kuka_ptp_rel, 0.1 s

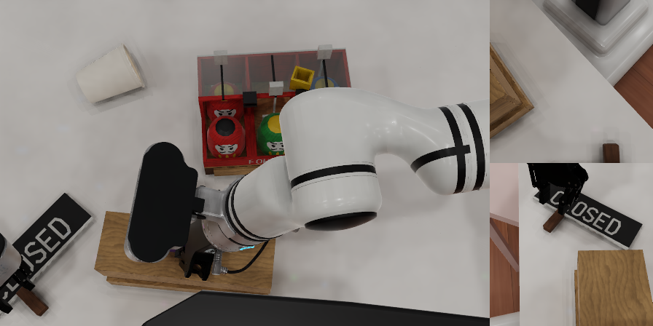R joints 70 100 34 96 -119 60 16, 254 78 119, 8 39 -92, 98 -19 0, 12. L joints -43 -60 -16 -84 75 -49 113, 227 305 52, -15 -15 -98, -70 71 0, 30. Camera 105 21 764, 36 -3 -93, -8 -100 0

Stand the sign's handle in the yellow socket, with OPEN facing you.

R: PTP_REL {A1 0.06, A2 -0.02, A3 -0.03, A4 -0.20, A5 0.13, A6 0.16, A7 -0.03}
R: GRIP(0.0)
L: PTP_REL {A1 -0.02, A2 -0.03, A3 0.00, A4 0.21, A5 -0.12, A6 -0.06, A7 0.12}
L: GRIP(29.8)
